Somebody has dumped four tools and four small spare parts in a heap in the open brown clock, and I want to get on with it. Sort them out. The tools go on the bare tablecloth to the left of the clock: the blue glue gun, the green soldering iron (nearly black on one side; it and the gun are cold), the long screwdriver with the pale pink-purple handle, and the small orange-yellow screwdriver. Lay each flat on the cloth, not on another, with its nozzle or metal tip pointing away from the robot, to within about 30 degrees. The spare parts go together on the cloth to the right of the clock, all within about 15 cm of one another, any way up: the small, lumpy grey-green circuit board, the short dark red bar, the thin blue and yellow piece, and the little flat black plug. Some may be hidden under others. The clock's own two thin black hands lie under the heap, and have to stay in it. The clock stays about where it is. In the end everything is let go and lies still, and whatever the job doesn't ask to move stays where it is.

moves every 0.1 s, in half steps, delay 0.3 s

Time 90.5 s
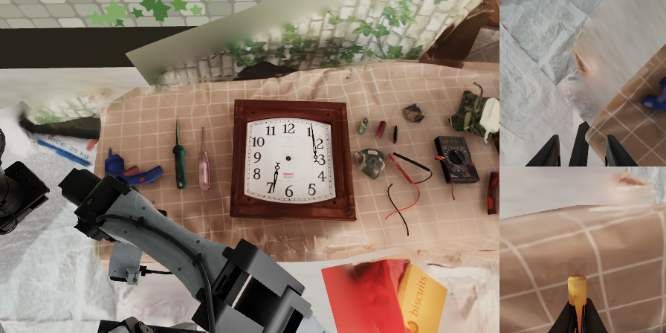C567 R445671287491600503401491509007 L402636290475596511564508576031

R498510488
R498510488
R500508488
R501506490
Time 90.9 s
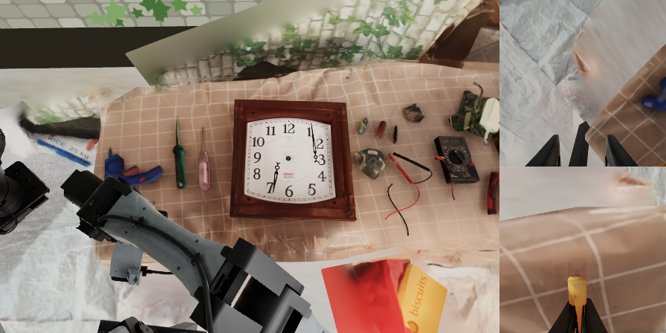C567 R444673287491600503401491509007 L402636290475596511564508576031

R499502494
hold
hold
hold
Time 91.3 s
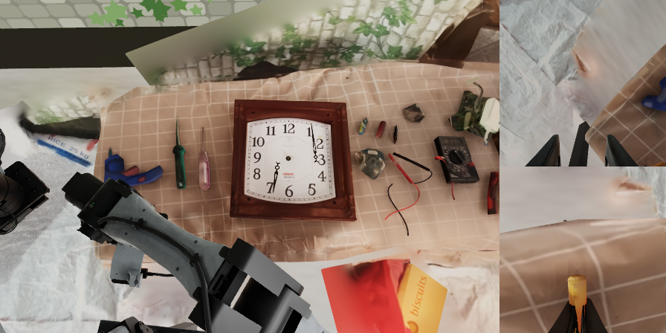C567 R444674285491600501401491508007 L402636290475596511564508576031

hold
R500498502500500500522
R500498502500500500522
R500498502500500500517
hold
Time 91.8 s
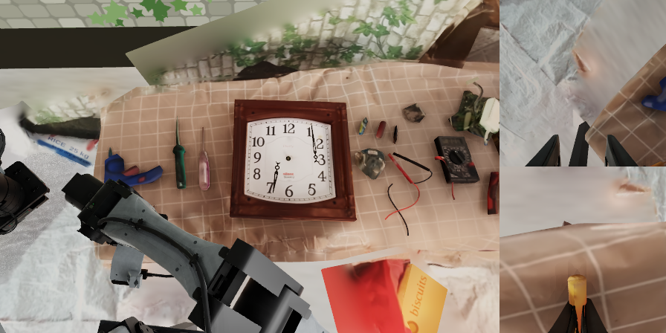C567 R444674285491600501401491508011 L402636290475596511564508576031

hold
hold
R500482502
R500464502
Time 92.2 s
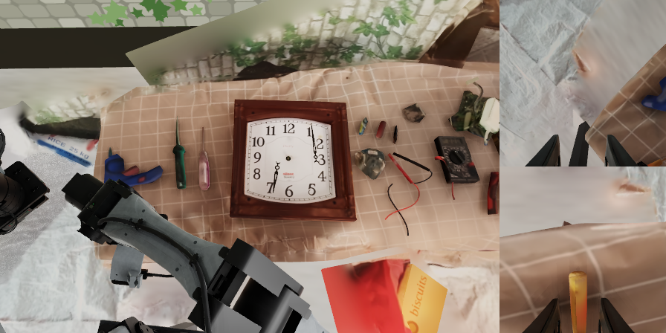C567 R444673285491600501401491508027 L402636290475596511564508576031

R502440500
R506426497
R511420494
R515418492
R519446489497500492500
